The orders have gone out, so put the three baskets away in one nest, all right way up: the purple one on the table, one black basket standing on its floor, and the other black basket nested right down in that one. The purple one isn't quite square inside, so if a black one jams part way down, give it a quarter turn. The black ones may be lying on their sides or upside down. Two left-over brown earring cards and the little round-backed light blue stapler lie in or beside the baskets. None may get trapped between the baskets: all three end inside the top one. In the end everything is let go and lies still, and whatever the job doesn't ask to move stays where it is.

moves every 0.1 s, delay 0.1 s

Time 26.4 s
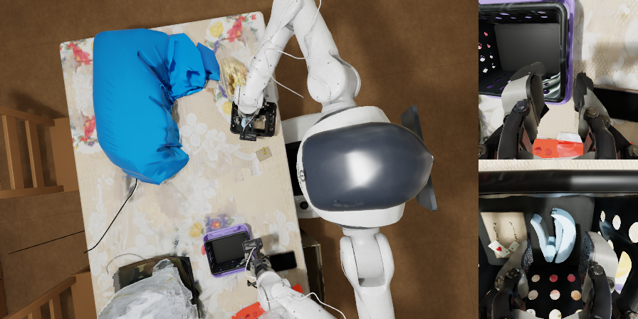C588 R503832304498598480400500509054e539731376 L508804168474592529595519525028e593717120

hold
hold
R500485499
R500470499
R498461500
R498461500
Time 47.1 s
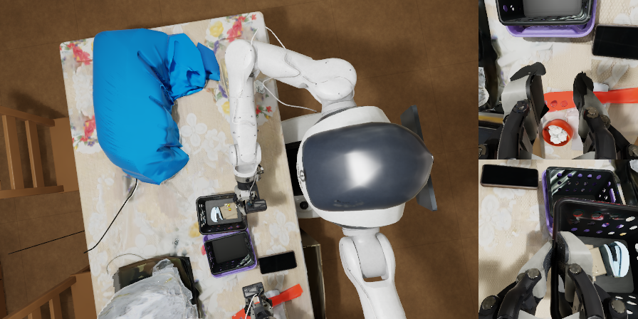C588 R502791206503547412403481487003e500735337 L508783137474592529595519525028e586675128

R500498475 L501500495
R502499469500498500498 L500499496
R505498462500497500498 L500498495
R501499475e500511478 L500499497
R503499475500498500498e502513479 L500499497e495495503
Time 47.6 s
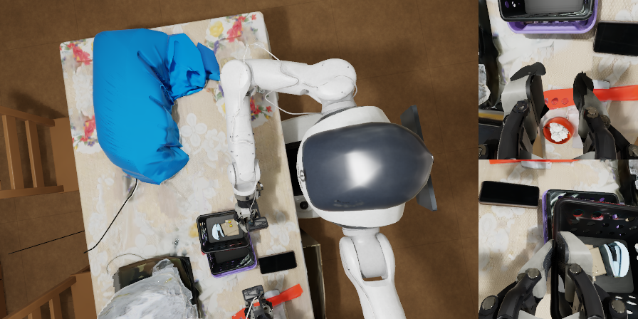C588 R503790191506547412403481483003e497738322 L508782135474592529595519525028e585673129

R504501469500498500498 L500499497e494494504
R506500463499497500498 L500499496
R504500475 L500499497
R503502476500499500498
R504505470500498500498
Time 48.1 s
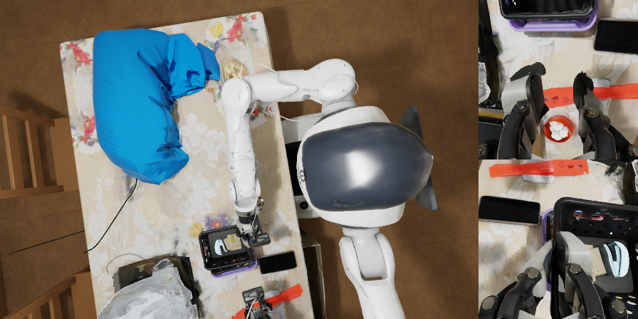C588 R505790177509547412404480479003e497742309 L508782134474592529595519525028e583672130

R506505469
R503516481e510515480
R501526490500499500498e511520489 Le495495503
R500534497 Le494495503
R500533499
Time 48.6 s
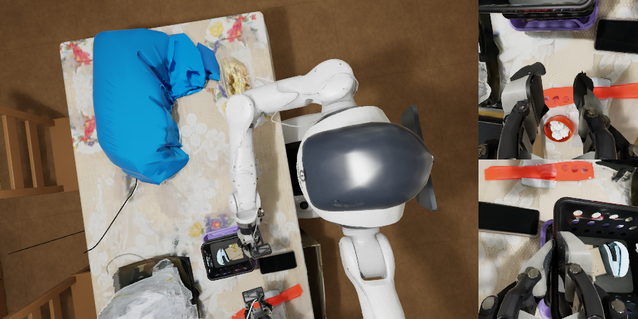C588 R507798167512546412405480477003e501747299 L508782134474592529595519525028e583671131

R500530501
R501525501
R500513500500500500526
R501506501501500500526
R500502501501500500519
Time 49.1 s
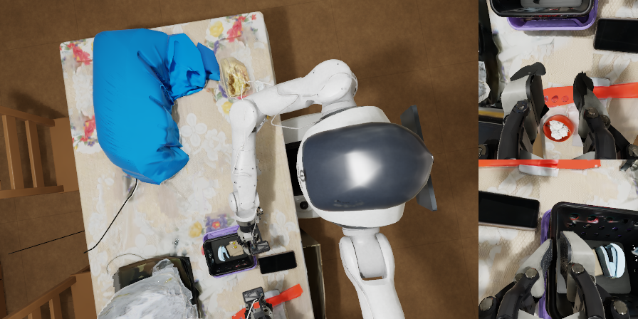C588 R507808167512546412405480477016e504751297 L508782134475592529595518525028e582670131

hold
hold
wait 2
R500492506
R501483511
R499473515
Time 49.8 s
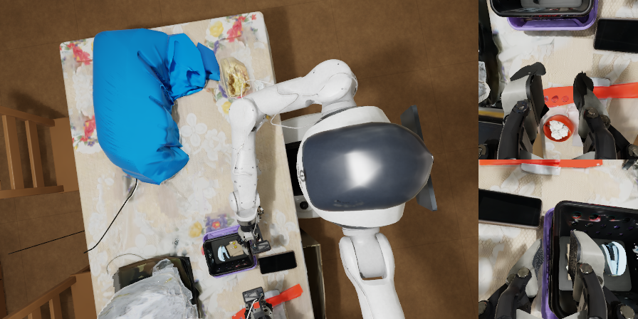C588 R508807169512547413405480476027e503751298 L508782134475592529595519525028e582670131

R499468517e494495525
R499472514e496498521
R500471510
R500470508
R497468506
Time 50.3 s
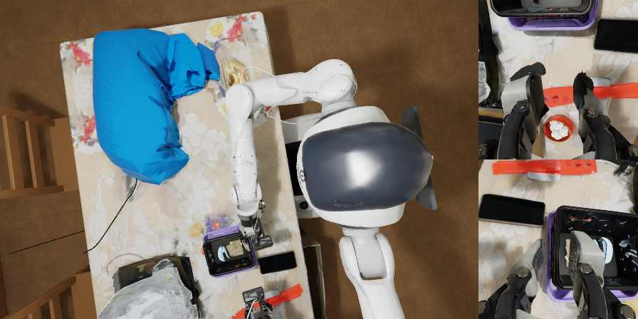C588 R508793175512547413405481476027e500748308 L508782134475592529595519525028e582670131

R497481503
R498486504
R498487507 Le496497502
R497485507 Le496497502
R497488506e500501508
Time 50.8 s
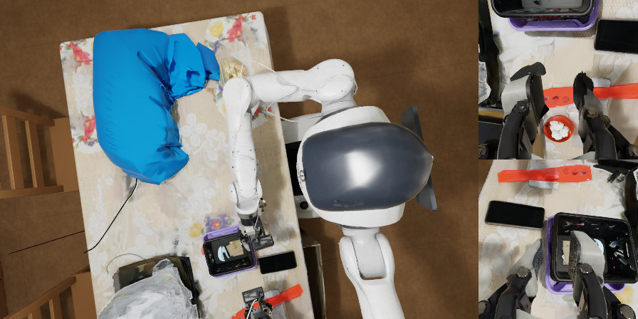C588 R508784178512547413405480476027e498744311 L508782134474592529595519525028e582670131

R498490504e501502506
R499492503
R500494503
R499494504
R498494503
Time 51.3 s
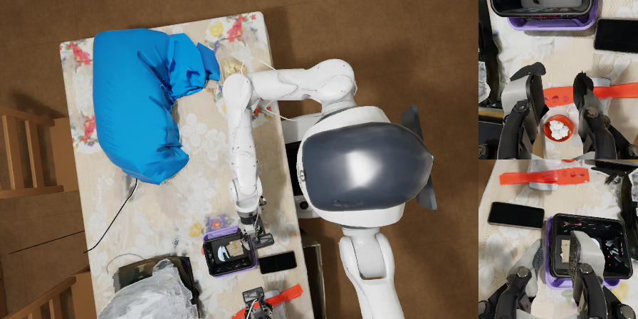C588 R508780180512547413405480476027e498744313 L508782134474592529595519525028e581670131

R498493503
R499495502
R499497501
R498499501
R498499501
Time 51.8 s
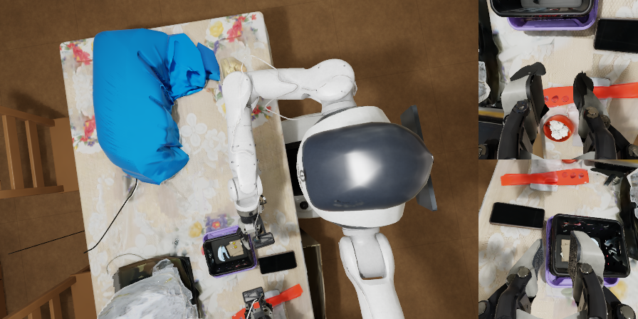C588 R508778181512547413405480476027e498743314 L508782134475592529595519525028e581670132

hold
hold
hold
hold
hold
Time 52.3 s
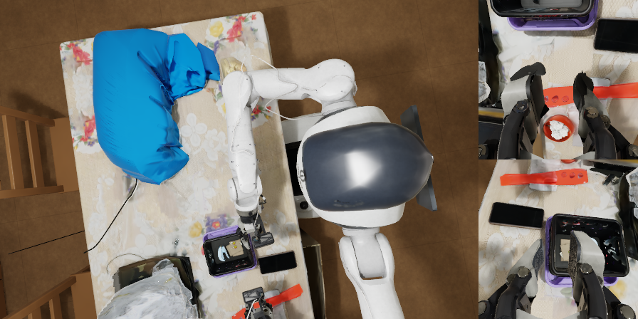C588 R507778181512547412405480477027e498743315 L508782134474592529595519525028e581670132

hold
hold
hold
hold
hold
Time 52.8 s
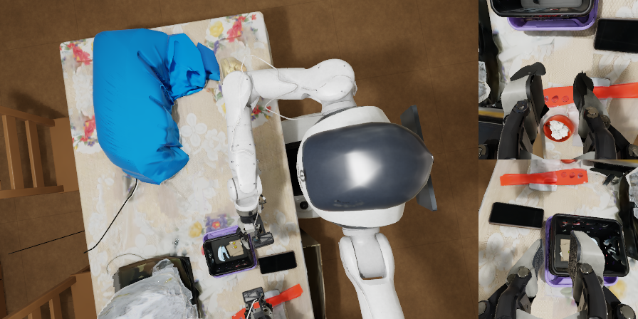C588 R507778181512547412405480477027e498743315 L508782134474592529595519525028e581670132

hold
hold
hold
hold
hold
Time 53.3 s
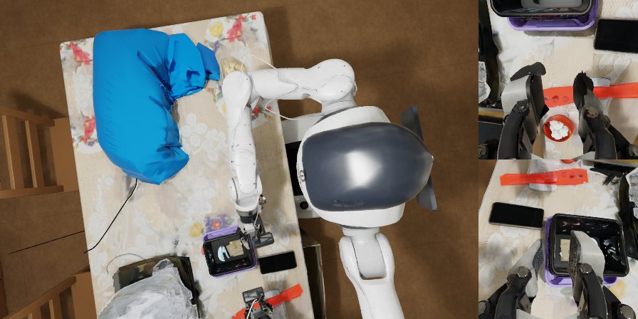C588 R507778181512547412405480477027e498743315 L508782134474592529595519525028e581670132

done
